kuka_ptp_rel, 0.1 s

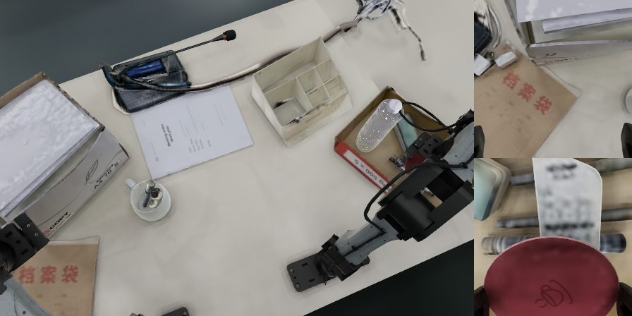R joints -69 106 81 -66 -2 -2, 125 -541 88, 3 4 -100, -92 -38 -4, 91. L joints 32 78 97 -85 6 12, 242 365 307, 41 14 -90, 33 -94 1, 95. Camera 8 9 1082, 30 -11 -95, -36 -93 0

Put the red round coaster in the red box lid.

R: PTP_REL {A1 -0.06, A2 1.61, A3 1.03, A4 -0.07, A5 0.40, A6 0.25}
R: GRIP(86.2)
L: GRIP(95.6)
